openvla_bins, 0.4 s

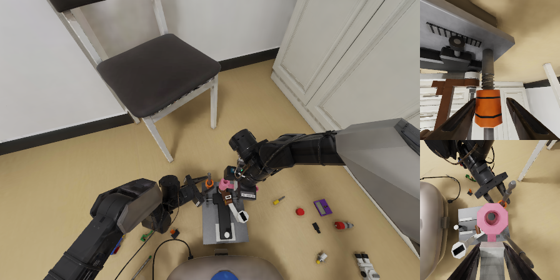R 90 153 527, -21 52 83, 7 -83 55, 30. L -6 179 657, 78 -24 58, -53 -74 42, 43. Camera 823, 0 -51 -86

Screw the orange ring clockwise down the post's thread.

128 128 128 128 128 128 37 128 128 128 127 123 117 57
